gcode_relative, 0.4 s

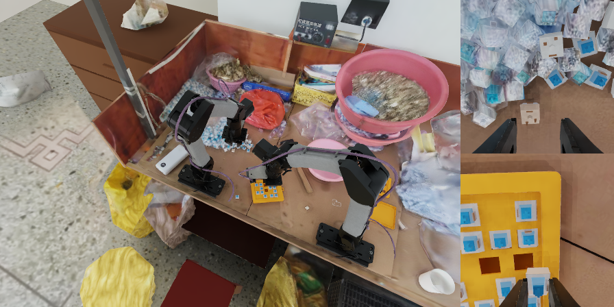R 106 45 50, 6 13 -99, 87 48 12, 12. L 215 243 49, 4 -3 -100, 23 -97 3, 25. Camera -353 0 928, 49 23 -84, 43 -90 0

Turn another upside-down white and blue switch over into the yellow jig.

T1 G91 G1 X0.0 Y0.3 Z-0.3 A0.1 B0.1 C-0.1 S8.6
T2 G91 G1 X-0.2 Y-0.4 Z0.2 A-0.2 B0.0 C0.1 S24.3
